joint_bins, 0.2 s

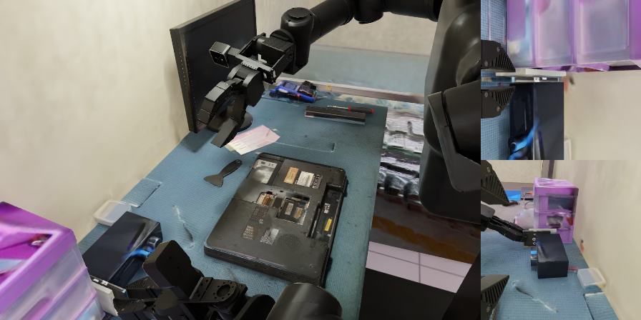R joints -80 -54 94 -117 -158 5 -17, 448 53 209, 27 83 -49, -4 -50 -87, 90. L joints 27 35 15 -123 40 32 8, 464 359 48, 86 -2 -50, -3 -100 0, 19. Camera 144 630 604, 30 -76 -58, -93 -37 0

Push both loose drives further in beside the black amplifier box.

128 128 128 128 128 128 128 213 132 128 130 126 128 127 128 45
